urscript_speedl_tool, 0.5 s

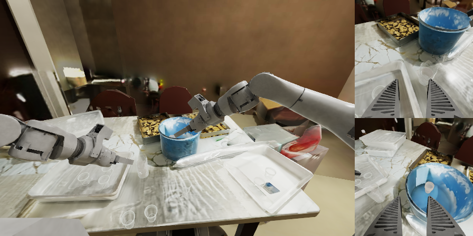R 20 377 590, -54 69 47, 65 -1 76, 67. L -238 448 475, 24 76 61, 93 -1 -36, 74. Base. Camera 586, 0 46 89, 100 0 0

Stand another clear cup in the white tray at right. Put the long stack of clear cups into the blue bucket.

speedl(in_tool([-0.214, -0.170, -0.051, 0.08, -0.02, -0.08]), a=5) # right
rq_move(102) # right
speedl(in_tool([0.050, 0.067, 0.045, -0.09, -0.01, 0.13]), a=5) # left
rq_move(95) # left
set_base([0.000, 0.000, 0.000])
